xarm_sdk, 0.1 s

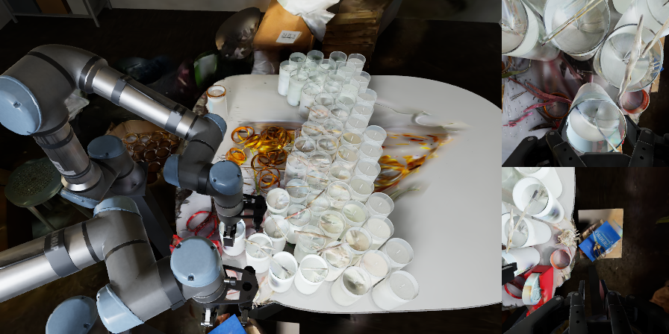R 362 -283 262, 0 0 -100, -21 -98 0, 26. L 416 -61 156, 0 0 -100, -21 -98 0, 82. Camera 428 -445 1040, 7 57 -82, 99 -12 0
right.set_servo_cartesian([361.9, -283.3, 262.0, -179.8, -0.2, -12.3])
right.set_gripper_position(256)
left.set_servo_cartesian([415.8, -61.3, 156.1, -179.9, 0.3, -12.1])
left.set_gripper_position(798)

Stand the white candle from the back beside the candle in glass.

right.set_servo_cartesian([361.9, -283.3, 261.9, -179.8, -0.2, -12.2])
right.set_gripper_position(258)
left.set_servo_cartesian([417.8, -34.3, 197.6, -180.1, -0.1, -12.1])
left.set_gripper_position(584)
